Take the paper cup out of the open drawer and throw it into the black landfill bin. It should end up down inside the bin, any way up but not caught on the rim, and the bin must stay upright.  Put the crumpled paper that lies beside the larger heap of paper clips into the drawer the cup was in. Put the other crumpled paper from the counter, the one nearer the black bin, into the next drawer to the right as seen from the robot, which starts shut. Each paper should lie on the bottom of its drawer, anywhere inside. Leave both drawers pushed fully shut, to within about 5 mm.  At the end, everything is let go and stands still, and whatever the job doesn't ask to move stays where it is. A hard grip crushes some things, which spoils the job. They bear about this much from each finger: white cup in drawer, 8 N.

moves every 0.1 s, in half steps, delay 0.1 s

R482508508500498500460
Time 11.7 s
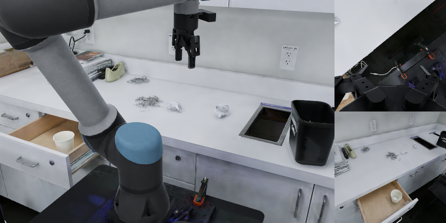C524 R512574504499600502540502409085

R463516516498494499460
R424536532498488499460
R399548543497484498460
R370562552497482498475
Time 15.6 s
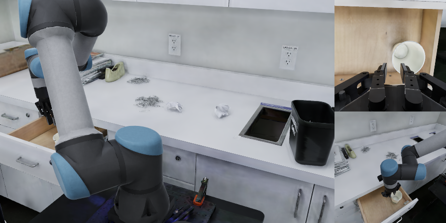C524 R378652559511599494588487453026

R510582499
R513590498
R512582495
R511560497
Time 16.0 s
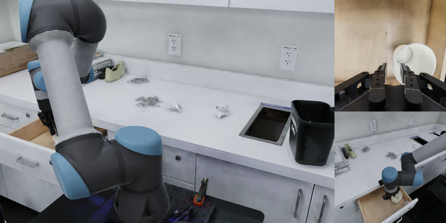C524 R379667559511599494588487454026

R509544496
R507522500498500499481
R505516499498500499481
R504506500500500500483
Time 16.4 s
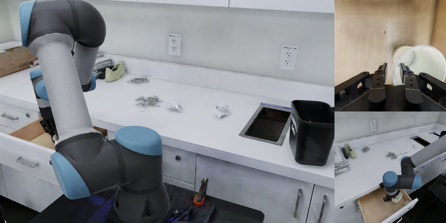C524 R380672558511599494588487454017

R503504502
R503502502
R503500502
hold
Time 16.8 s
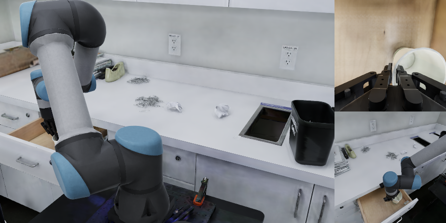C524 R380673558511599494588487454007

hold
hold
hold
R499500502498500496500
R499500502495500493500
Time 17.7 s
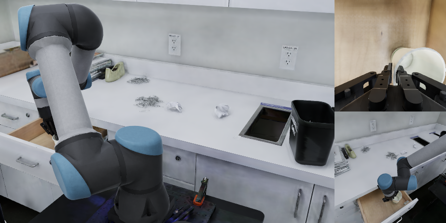C524 R380672559522597488586475456007

R488486505484500468500
R488476505489500475500
R490440501494500490500
R487410502
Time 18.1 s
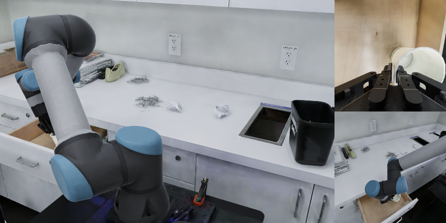C524 R379669559539590480580456459007

R489376503
R485362505
R487374506
R488394505
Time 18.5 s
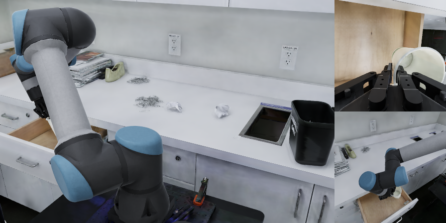C524 R377649560540589478579455459007

R492440502
R493470500
R494492499
R494492499
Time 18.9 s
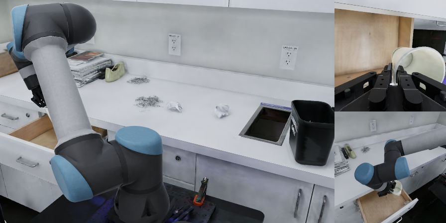C524 R377640560540589478579455459007

R494492499
R496494500
hold
hold
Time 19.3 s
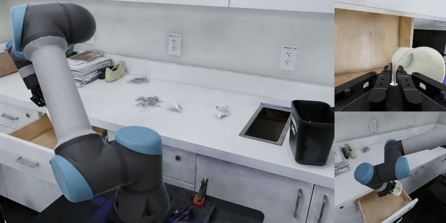C524 R376639560539589479579455459007

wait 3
R512474507500496500500
R524448514500492500500
R550406525500484500500
R568386530500480500500
R602388532500476500500
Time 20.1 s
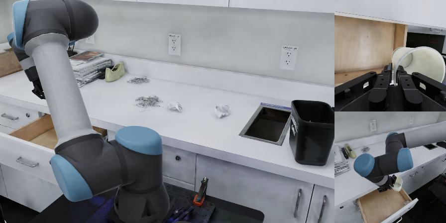C524 R381628563541590481582455464007

R625406529500476500500
R648432524500476500500
R655444523500478500500
R660456519498478499500
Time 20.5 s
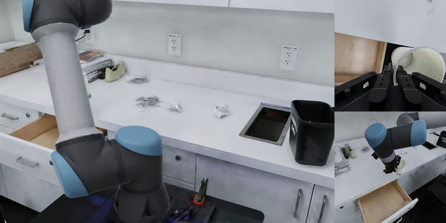C524 R403611568542590488587456477007

R661456517498478499500
R661458506498476499500
R662460497500476500500
R660462484501476498500
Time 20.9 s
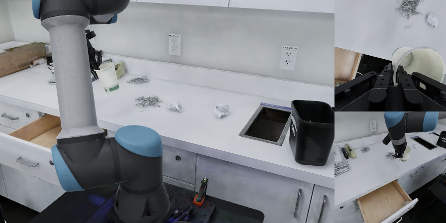C524 R435601570544590495589456492007

R660464475501476498500
R658466463498476499500
R657468453498474499500
R653472441498476499500
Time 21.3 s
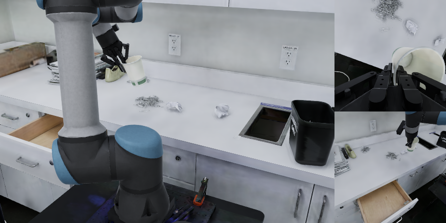C524 R459595566544590502590456503007

R649474434498476499500
R648476429498476499500
R646476428498474499500
R647476426500476500500
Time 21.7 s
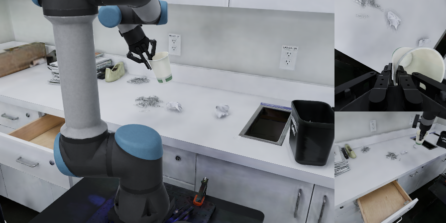C524 R486589554544590509588455518007

R644476427499476502500
R645478425499476502500
R644480427498476499500
R645482425498476499500
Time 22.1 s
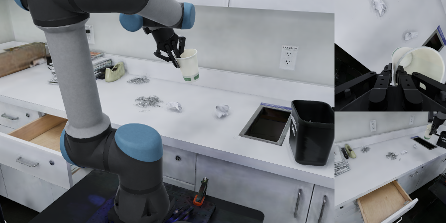C524 R512583542541590516584456531007

R645484425498476499500
R645488425497474501500
R645490425499476502500
R645494425499476502500
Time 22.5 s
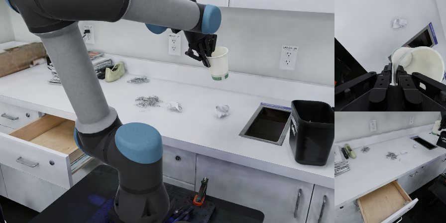C524 R538579529539589522578455544007

R645494425500476500500
R645498425498474499500
R645496425500474500500
R648500424499476502500
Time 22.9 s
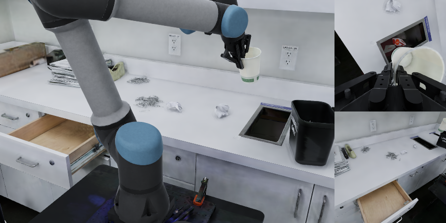C524 R564577515535589528570455556007

R647500426499476502500
R647504426499476502500
R647506426500474500500
R642508427500476500500
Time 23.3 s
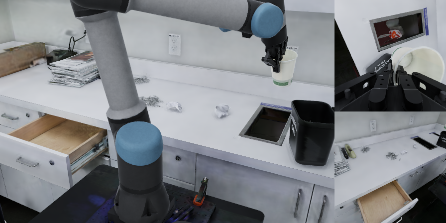C524 R590576502530590533560455566007

R633508431500478500500
R600506447499484502500
R574506460499488502500
R537508480
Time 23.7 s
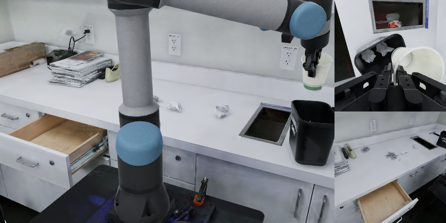C524 R612577492526589536551455573007

R518508489
R504508498
R502508497
R502508497
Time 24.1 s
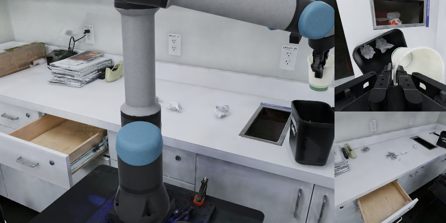C524 R615577490525590537550455574007

R501504498
R501504498
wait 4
R498524496
R497546494
R495588493
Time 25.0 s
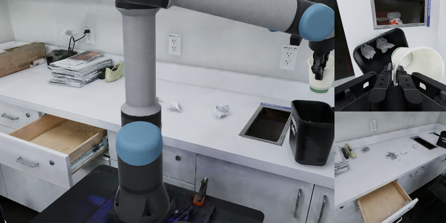C524 R615580489525590537550456574007

R497612494
R498628496
R498624499
R500594500
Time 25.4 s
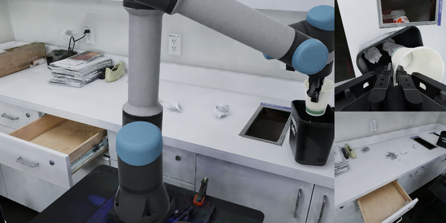C524 R615599488525590537550456574007

R499566502
R500530500500500500519
R497518501500500500519
R497504501500500500517
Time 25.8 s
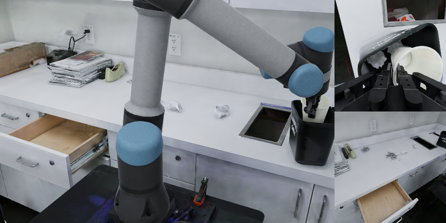C524 R615610488525590537550456574015

R499504502
hold
hold
hold
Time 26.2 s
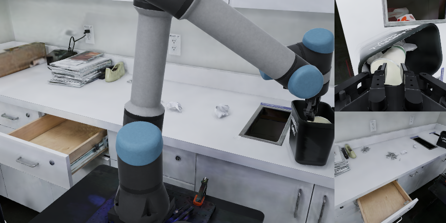C524 R615611488525590536550456574026

hold
hold
hold
R497478498
R496458495
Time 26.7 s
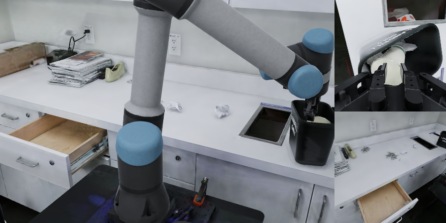C524 R614610488525590537550456574026

R487420495
R481398496497500501500
R453414526492502507500
R431446555485504510500
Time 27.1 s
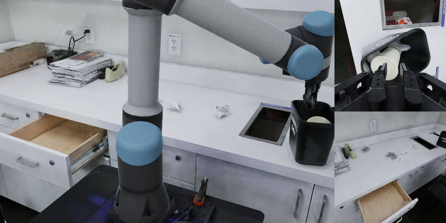C524 R611598488524590535551457575026

R407488589480506514500
R399502601478508515500
R393516609477508516500
R393516609477508516500
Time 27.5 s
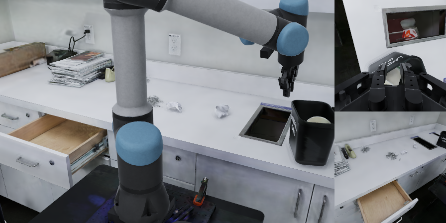C524 R595595503516596523557472577026

R393520609479506516500
R394522610482506515500
R394526610483506513500
R394528610484506512500
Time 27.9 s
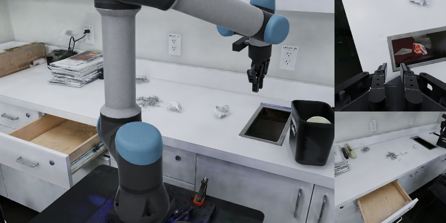C524 R575600523507599510562488577026

R394532610488506509540
R395534608491506508540
R395540608493506505540
R395542608494506503540
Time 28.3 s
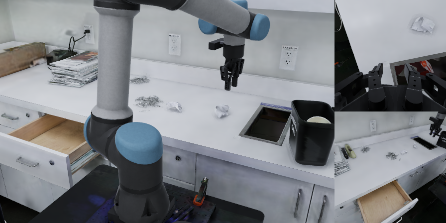C524 R556606542501600502566498575047

R397546609497504501531
R400546608499504502518
R400548608500504500506
R398548607500506500500
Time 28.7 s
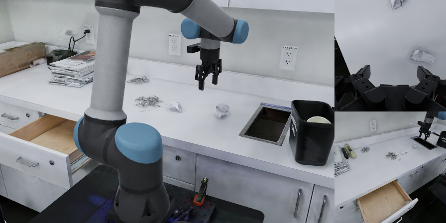C524 R537614562500600500568500573084

R397548609
R397548609502504501500
R403546603500504500500
R410544596
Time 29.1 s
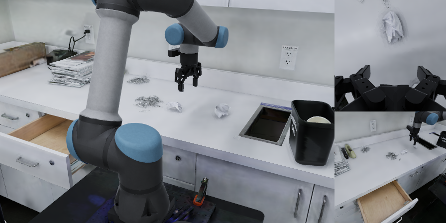C524 R518623581500600500570500572085

R433532572500504500500
R450524554
R478510526
R489504515
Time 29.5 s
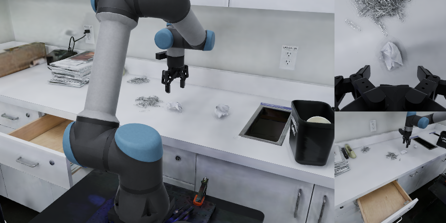C524 R506629593500600499571501570085

R501500503
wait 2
R500504500500492500500
R499510497500484500500
R496530491500464500500
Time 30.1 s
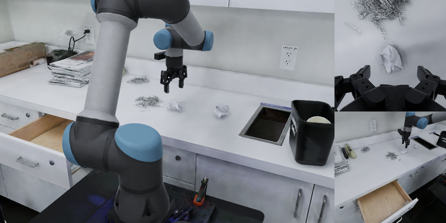C524 R506630594500600500570500572085

R493548484500452500500
R493576484500458500500
R496590491500476500500
R498578496500492500500
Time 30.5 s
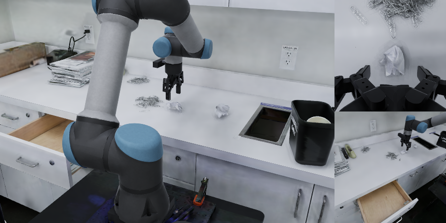C524 R505641592500600500550500587085

R498556496
R498528496500500500460
R498518496497500501460
R499508497497500501460
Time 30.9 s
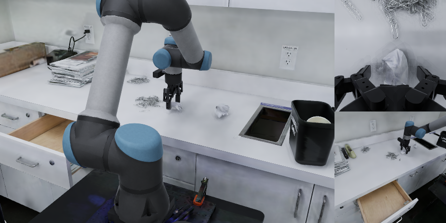C524 R505648592500600501549499587075

R499506497499500502460
R499502497500500500460
R499502497500500500460
R499500497500500500460
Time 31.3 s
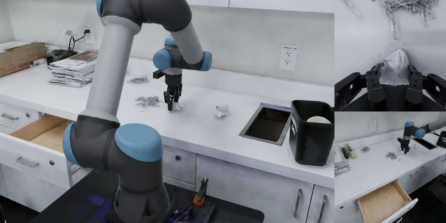C524 R505649592500600500549500587045

R500500500500500500460
R500500500500500500460
R500498500500500500460
R500500500500500500460
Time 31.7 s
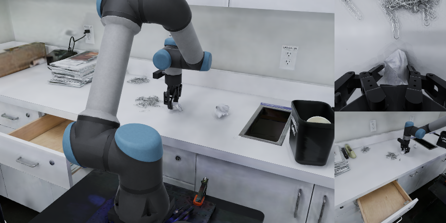C524 R505649591500600500549500587041

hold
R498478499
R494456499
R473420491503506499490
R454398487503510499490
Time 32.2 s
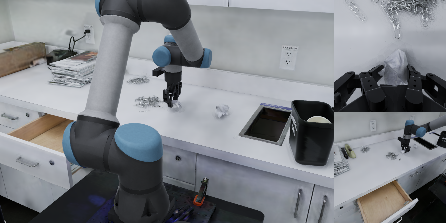C524 R504644591500600499549501587041

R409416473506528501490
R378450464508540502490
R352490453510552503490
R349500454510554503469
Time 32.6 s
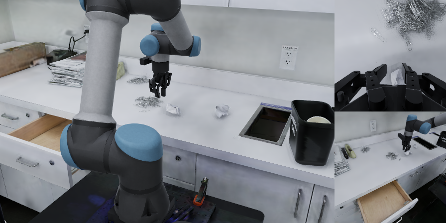C524 R484632585499600504567497574015

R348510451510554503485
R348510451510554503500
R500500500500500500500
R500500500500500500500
